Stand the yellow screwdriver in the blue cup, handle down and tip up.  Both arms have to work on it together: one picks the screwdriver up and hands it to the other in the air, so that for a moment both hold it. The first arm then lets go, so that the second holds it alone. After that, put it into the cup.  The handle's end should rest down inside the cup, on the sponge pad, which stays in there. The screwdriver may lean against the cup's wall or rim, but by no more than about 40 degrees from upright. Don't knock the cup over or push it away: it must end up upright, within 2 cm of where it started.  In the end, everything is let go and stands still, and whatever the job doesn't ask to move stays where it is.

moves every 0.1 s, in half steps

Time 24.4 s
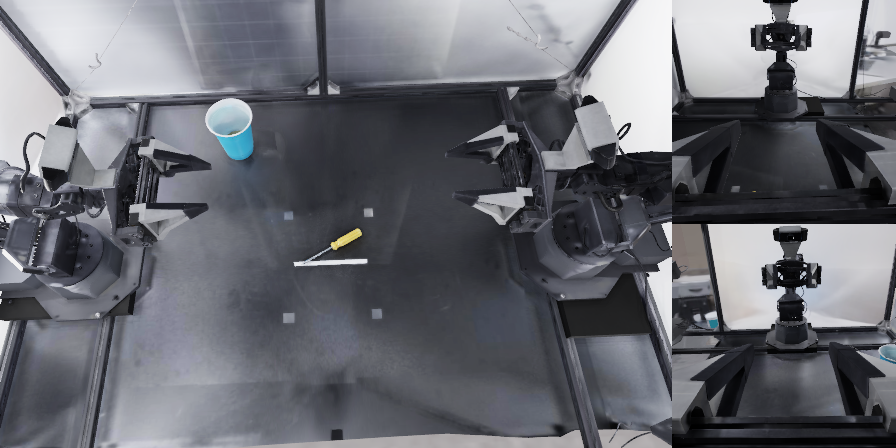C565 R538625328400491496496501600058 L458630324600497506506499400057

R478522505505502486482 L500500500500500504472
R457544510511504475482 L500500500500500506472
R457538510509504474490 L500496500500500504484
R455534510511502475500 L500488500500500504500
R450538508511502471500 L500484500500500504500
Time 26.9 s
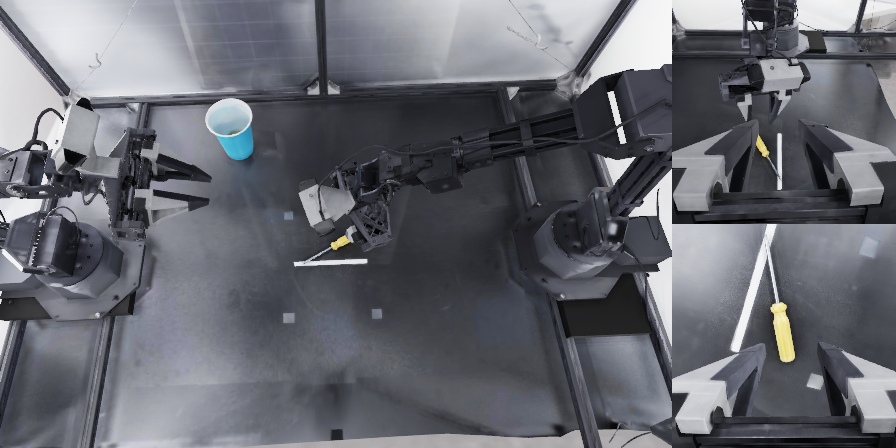C565 R502690337473596502460487591040 L457633324595531506506500400030

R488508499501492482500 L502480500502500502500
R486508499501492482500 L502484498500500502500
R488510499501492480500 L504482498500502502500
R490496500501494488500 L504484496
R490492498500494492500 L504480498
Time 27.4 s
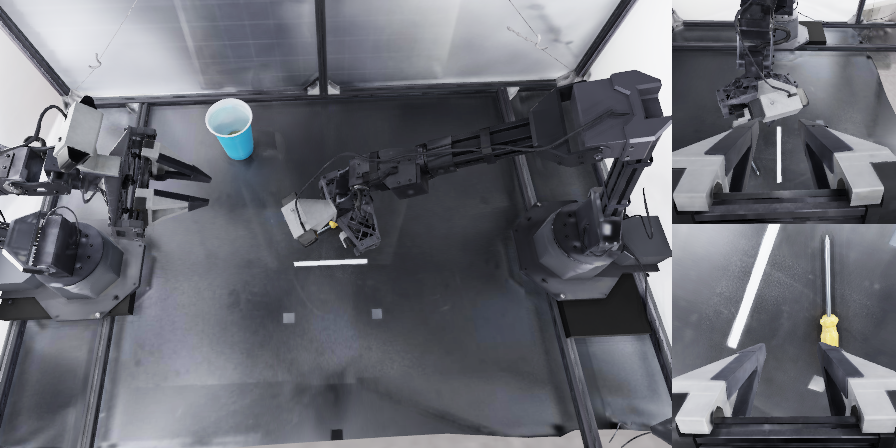C565 R502697337489599501454494589040 L457633324594534506506500400030

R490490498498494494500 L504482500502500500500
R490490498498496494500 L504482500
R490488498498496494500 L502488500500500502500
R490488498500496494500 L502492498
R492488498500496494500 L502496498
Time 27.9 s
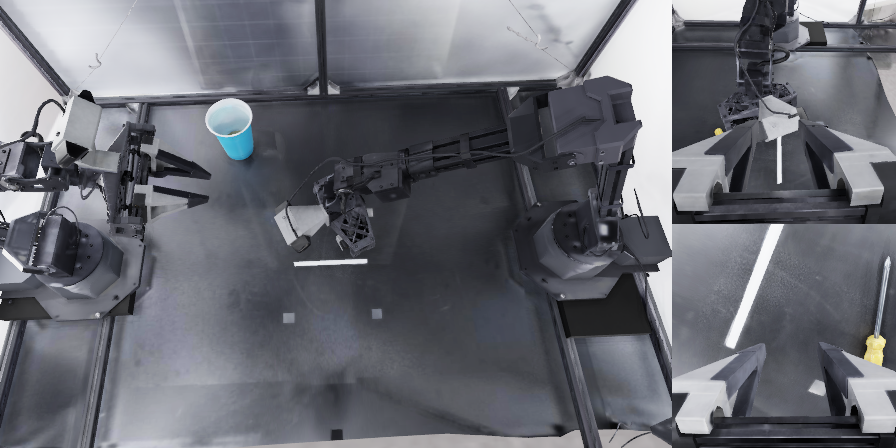C565 R502701337500600500451499587040 L457631324594535506506499400030

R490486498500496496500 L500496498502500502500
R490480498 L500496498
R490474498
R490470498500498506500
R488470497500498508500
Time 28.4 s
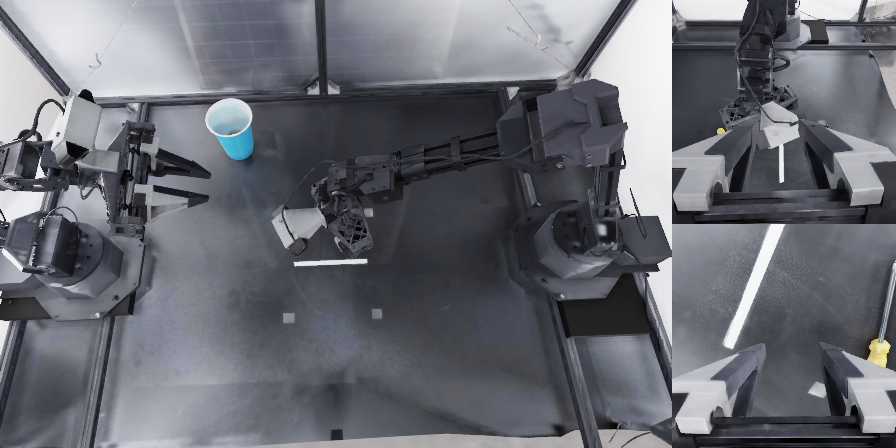C565 R502703337503600500450501586040 L457631324593536506507501400030

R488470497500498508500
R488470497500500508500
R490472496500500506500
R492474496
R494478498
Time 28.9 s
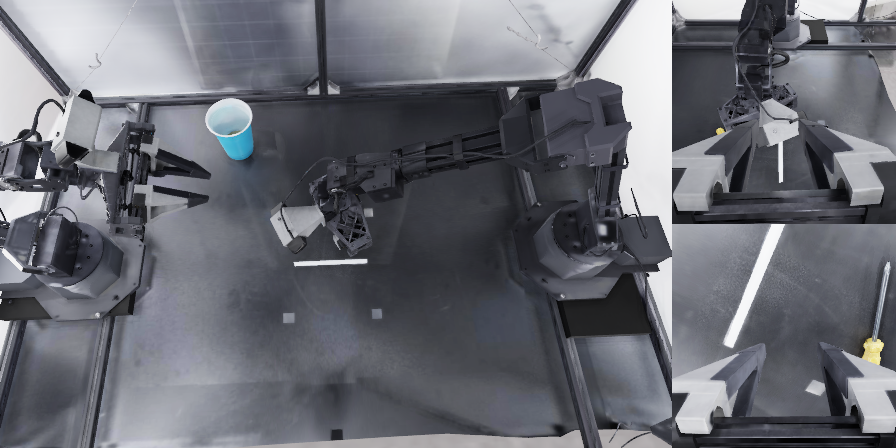C565 R501701337502600500449501586040 L457631324593536506507500400030

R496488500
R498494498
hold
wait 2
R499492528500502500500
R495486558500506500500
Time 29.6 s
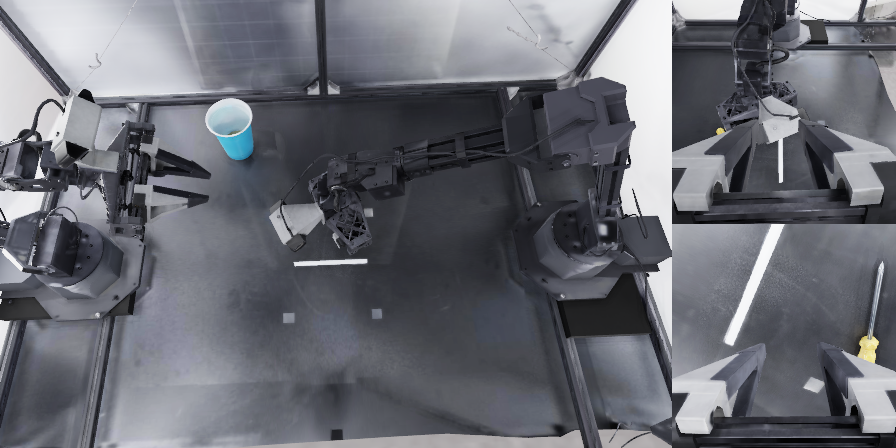C565 R501699338501600500449500586040 L457631324593536506507500400030

R494484574500508500500
R495488568500508500500
R497500554500502500500
R496510542500496500500
R496516534500494498500
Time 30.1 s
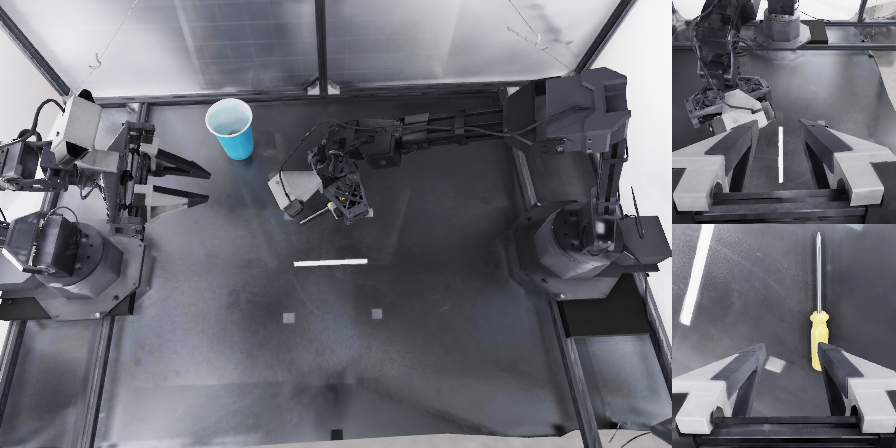C565 R499695351499600501451499587040 L457631324593536506507500400030

R499520530
R501524528500498496500
R503526522500496496500
R503526522
R503526522
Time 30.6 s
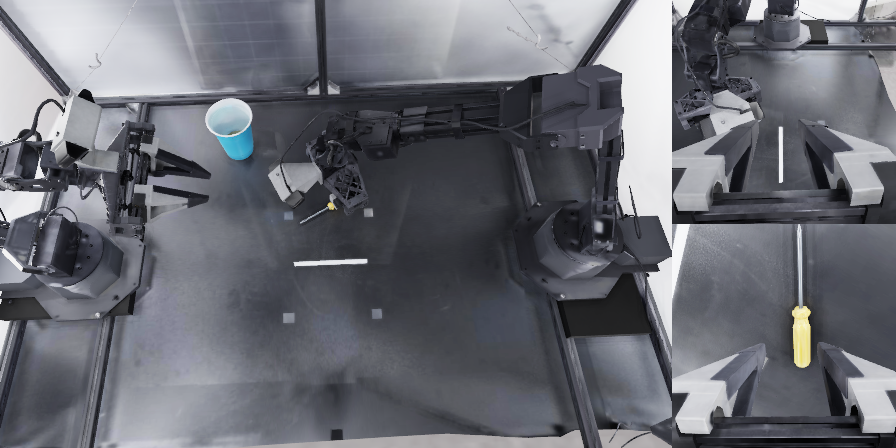C565 R499696355499600501449499586040 L457631324593536506507500400030

R501526520498498496500
R501524518
R503522512
R504520504
R502520502
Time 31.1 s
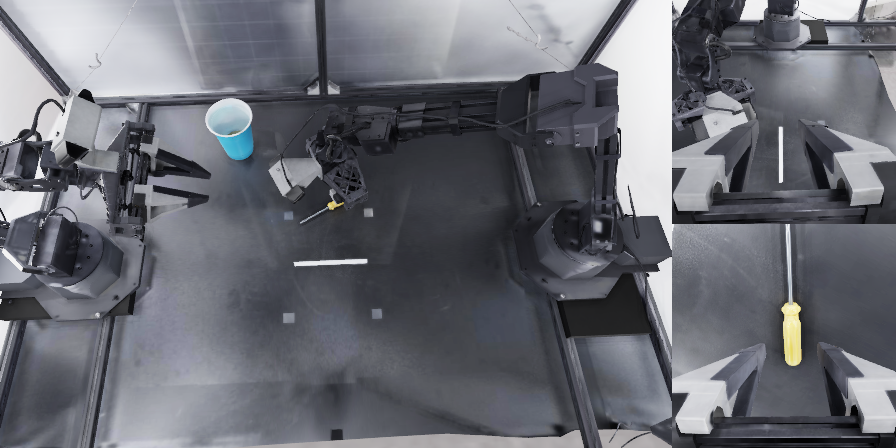C565 R499697358499600501448499585040 L457631324593536506507500400030

R502520500
R504520502
R504516502
R502508502
R502506502
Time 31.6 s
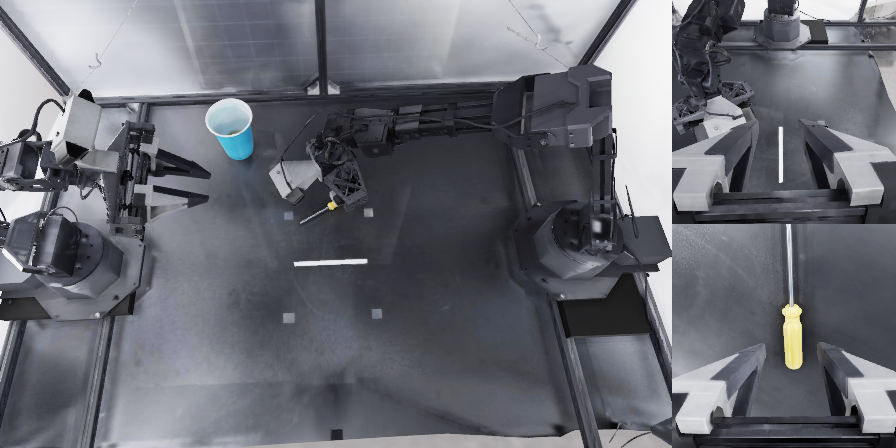C565 R499699358500600500448500585040 L457631324593536506507500400030

hold
hold
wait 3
R504518502
R506532504
R512542507
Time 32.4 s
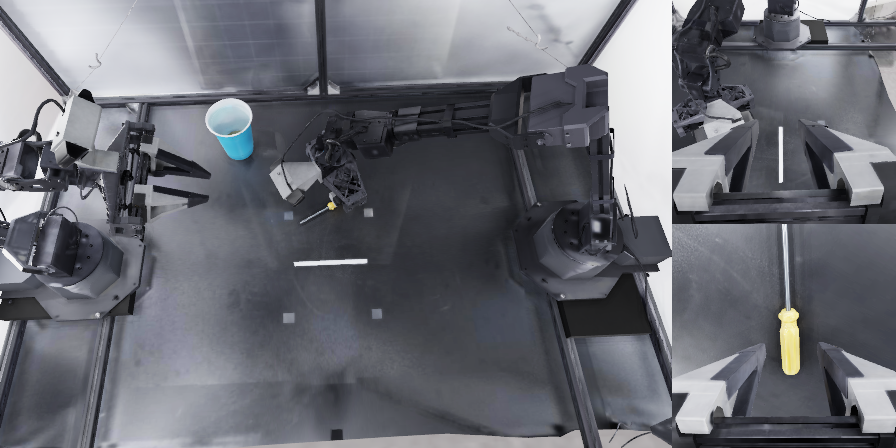C565 R499702359499600500448499585040 L457631324593536506507500400030

R514540505
R514534503
R512528503
R510524500
R512524501
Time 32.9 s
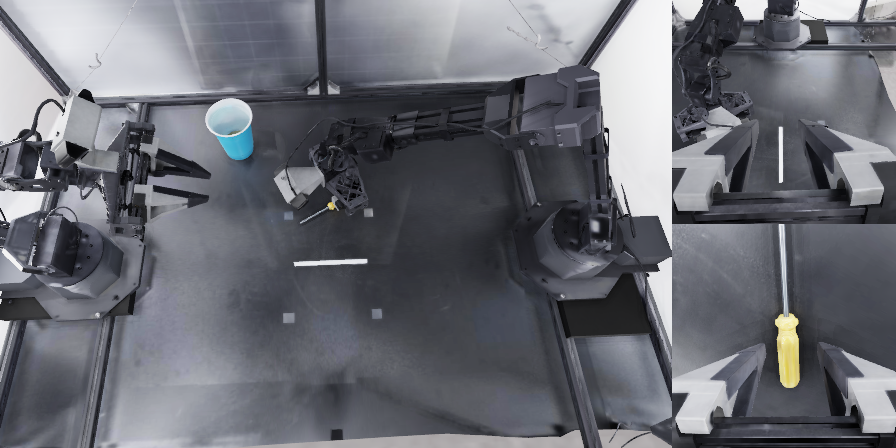C565 R500707359499600500448499585040 L457631324593536506507500400030

R512524501
R512524501
R512518503
R510512500
R508508500
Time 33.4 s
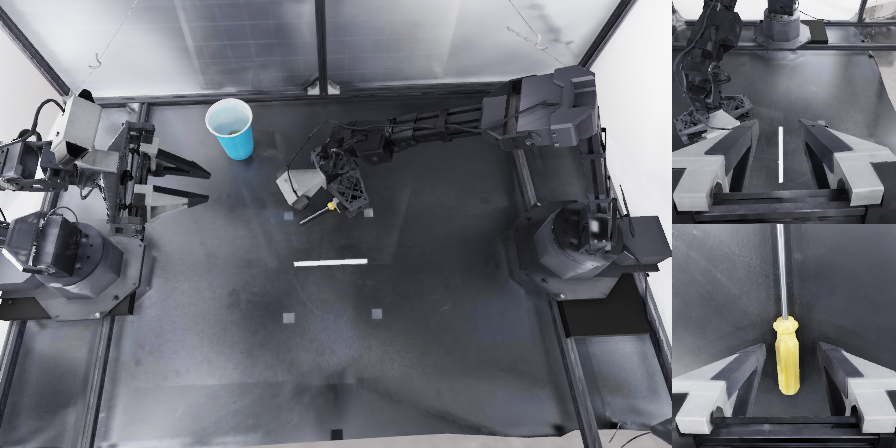C565 R500710360499600500448499586040 L457631324593536506507500400030

R510506498
R510506498
R508506498
R506504498
R504502500
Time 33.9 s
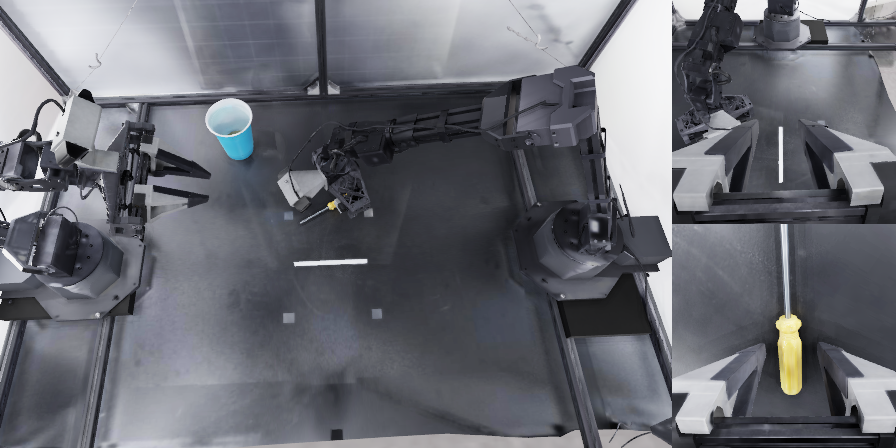C565 R501710360500600500448500585040 L457631324593536506507500400030

hold
hold
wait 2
R500500500500498500460
R500500500500498500460
R500500500500500500475
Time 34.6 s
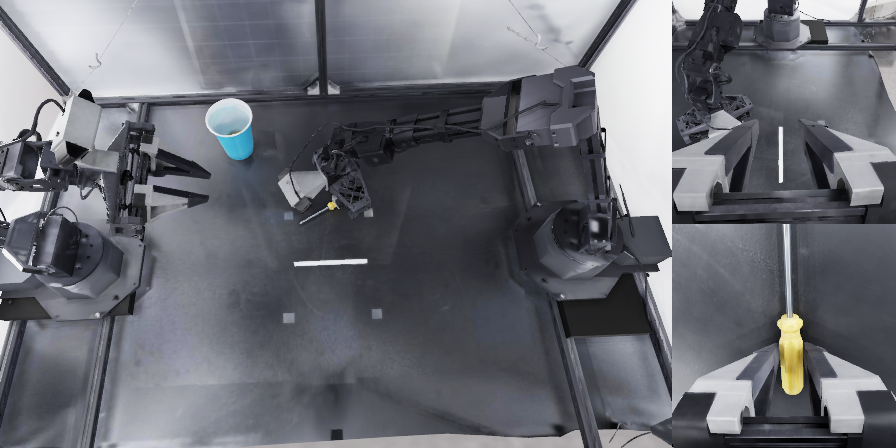C565 R501711360500600500447500585017 L457631324593536506507500400030

R500500500500500500483
R500500500500500500483
R500500500500500500483
R496474496502508508490
R490446490505518518490
R481420479505526530490
R467400468504526538490
